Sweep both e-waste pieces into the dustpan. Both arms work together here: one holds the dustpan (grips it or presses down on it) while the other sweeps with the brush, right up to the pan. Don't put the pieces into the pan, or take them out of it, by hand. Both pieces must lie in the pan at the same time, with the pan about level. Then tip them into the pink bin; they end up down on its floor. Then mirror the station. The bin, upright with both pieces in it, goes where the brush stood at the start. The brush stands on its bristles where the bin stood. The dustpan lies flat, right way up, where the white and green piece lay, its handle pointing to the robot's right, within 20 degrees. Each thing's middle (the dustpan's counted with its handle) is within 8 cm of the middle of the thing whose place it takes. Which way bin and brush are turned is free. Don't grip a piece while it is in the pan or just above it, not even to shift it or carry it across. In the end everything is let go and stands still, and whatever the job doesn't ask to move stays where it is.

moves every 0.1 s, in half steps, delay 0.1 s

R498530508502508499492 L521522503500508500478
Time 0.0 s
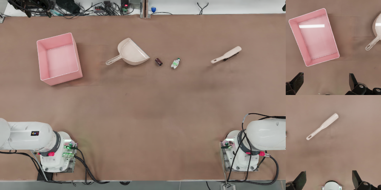C569 R656642398496599487600503493085e639596293 L380649396500600495600500502084e373594282

R495560518502518499492 L541546504500514500478
R491600530503530498492 L570578509500524500479
R487630535504538499500 L591600512500534500494
R482646538506544498500 L603614511502538499500
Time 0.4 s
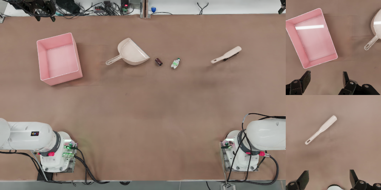C569 R656650401496599488599502485077e639596293 L386655397500600495600500497062e374594283

R479652538506546498500 L604618513502540499500
R476650537506548498500 L603618511502542499500
R476648537506548498500 L599616512500542500500
R476644540506548498500 L598614514500542500500
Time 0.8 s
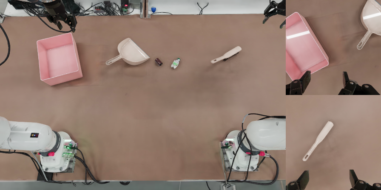C569 R655674408497600492593500464076e638596295 L403673399499600495598499478062e376595286

R477644541507548500500 L598614514501542502500
R478644543506548501500 L598614517503542501500
R479644545504550499500 L596614518504542502500
R479644548504550499500 L594614519502542503500
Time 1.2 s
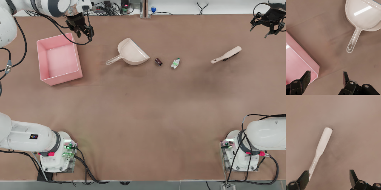C569 R653696414498600496583500444076e638598302 L419691400500600495592498460062e379597293

R477644549506550498500 L594614519502542503500
R477640549506548498500 L596614523502542503500
R478636546504546499500 L597614524504542502500
R481614541503540501500 L597608527504542502500
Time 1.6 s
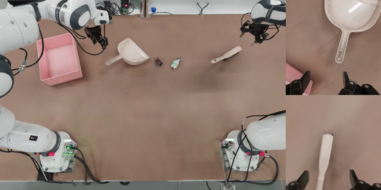C569 R651719421500600498567499426076e637603312 L434708400499600496583498444062e383602303

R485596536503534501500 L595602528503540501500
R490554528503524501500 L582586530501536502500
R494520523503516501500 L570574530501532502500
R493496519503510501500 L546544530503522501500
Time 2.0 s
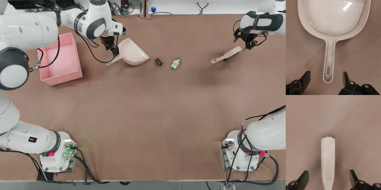C569 R650735424501600499556498417076e637608321 L447724401498600496572498430062e388608312

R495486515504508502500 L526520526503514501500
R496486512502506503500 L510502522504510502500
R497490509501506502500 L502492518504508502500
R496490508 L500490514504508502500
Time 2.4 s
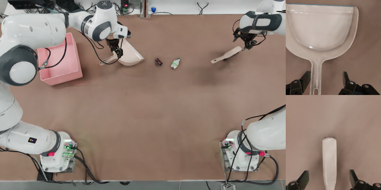C569 R650735425501600499555499417076e637609322 L452730403499600496568498427062e390612317

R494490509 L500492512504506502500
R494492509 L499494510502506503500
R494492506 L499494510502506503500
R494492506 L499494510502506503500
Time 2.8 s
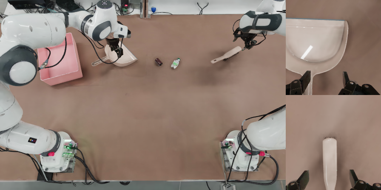C569 R650735425501600499555499416076e637609322 L452729403499600496568498427062e390612317

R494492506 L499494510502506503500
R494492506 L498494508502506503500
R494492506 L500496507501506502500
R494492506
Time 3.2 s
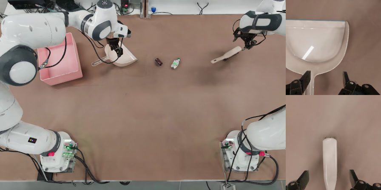C569 R650735425501600499555499416076e636609322 L452729404498600497567499426062e390612317

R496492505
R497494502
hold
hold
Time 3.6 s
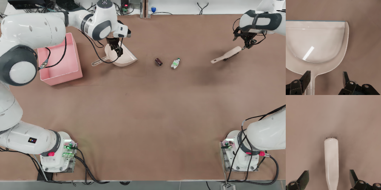C569 R649734426501600500553500415076e636609322 L452728405498600498566499425062e390612317

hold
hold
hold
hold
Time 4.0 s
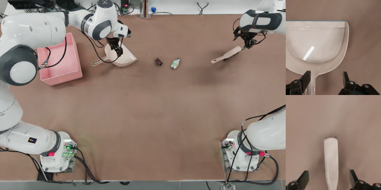C569 R649734426500600500553499415076e636609322 L452728405498600497566499425062e390612317

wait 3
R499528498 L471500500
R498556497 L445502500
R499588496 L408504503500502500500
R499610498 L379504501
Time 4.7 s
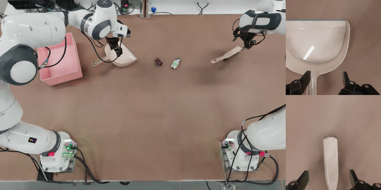C569 R649736425500600499553499415076e636610323 L450729405498600497565499424062e390612318

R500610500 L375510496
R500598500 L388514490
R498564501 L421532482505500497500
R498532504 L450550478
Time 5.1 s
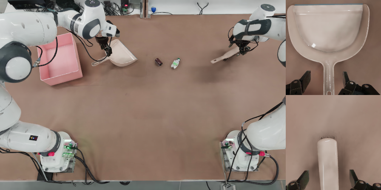C569 R649751425501600498552498414076e636615329 L433732408496600496564499423062e385611318

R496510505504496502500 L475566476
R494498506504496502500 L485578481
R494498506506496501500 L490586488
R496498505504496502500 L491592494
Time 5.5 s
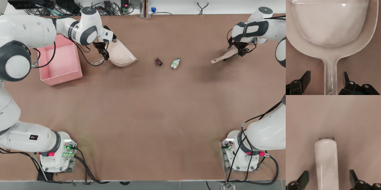C569 R650753425501600498552498414076e636617331 L429741405497600496564499423062e384612319

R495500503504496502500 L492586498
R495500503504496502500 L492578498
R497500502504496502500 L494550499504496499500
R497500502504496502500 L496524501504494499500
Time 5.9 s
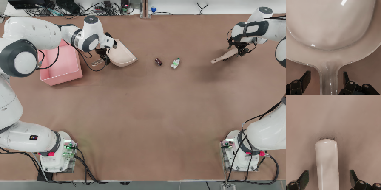C569 R650753425501600498551498414076e636617331 L429754405498600495562498422062e385616324

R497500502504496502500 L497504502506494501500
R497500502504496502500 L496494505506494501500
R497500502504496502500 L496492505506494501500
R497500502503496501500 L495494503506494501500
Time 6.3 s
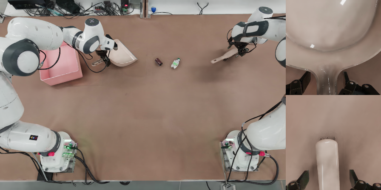C569 R649753425501600498551498414076e636617331 L429757404498600495562498421062e385618326

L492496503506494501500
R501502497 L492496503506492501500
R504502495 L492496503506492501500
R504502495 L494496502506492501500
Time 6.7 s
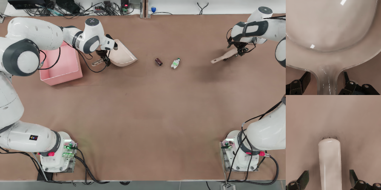C569 R649753426500600499552499415076e635617331 L429756405498600495562498421062e385618326

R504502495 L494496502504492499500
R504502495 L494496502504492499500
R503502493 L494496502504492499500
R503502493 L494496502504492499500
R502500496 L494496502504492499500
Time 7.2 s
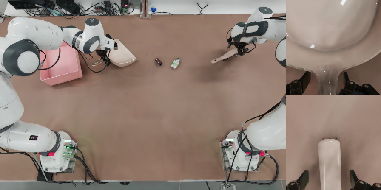C569 R649753426500600499552499415076e636617331 L429756405498600495562498422062e385618326

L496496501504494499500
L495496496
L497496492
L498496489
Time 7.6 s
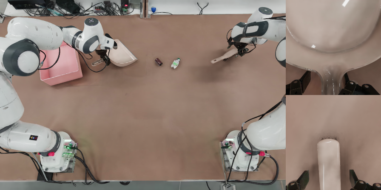C569 R649754425500600499553499415076e636617331 L428756406498600497564499423062e385618326

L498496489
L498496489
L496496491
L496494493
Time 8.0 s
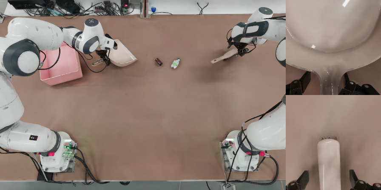C569 R649754425500600499553499415076e636617331 L429757405498600497564499423062e385618326

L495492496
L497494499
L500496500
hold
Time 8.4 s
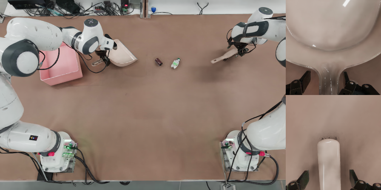C569 R649754425500600499553499415076e636617331 L428756405498600497564499423062e385617325

hold
hold
R501498497500498500460 L500500500500500500460
R501498497500498500460 L500500500500500500460
R501498497500500500460 L500500500500500500460
